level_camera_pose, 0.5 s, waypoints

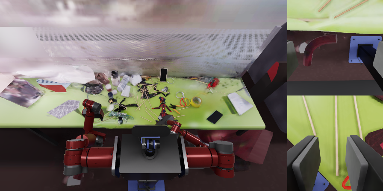R 137 1254 595, -43 77 47, 74 0 68, 25. L -401 1175 570, 2 100 3, 100 -2 0, 78. Camera 1314, 0 82 57, 100 0 0
R534814399457577547574500568025 L400794393502600503600498500078

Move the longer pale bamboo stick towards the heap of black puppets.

R531815403456577547574500567024
